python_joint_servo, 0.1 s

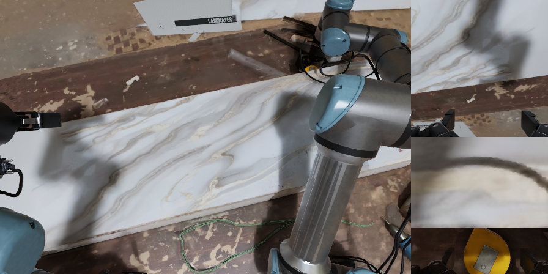R joints 72 -45 70 -112 -92 -27, 743 -413 25, -7 -1 -100, -16 99 0, 87. L joints 72 -126 112 -104 -82 -15, 377 360 422, 49 -2 -87, 2 100 0, 88. Camera 76 25 934, 42 -1 -91, -7 -100 -2
right.servo_j([1.263, -0.781, 1.218, -1.947, -1.609, -0.466])
right.gripper.move(0.087)
left.servo_j([1.254, -2.208, 1.950, -1.811, -1.429, -0.258])
left.gripper.move(0.088)

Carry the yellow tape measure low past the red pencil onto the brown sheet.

right.servo_j([1.263, -0.772, 1.217, -1.949, -1.609, -0.466])
right.gripper.move(0.088)
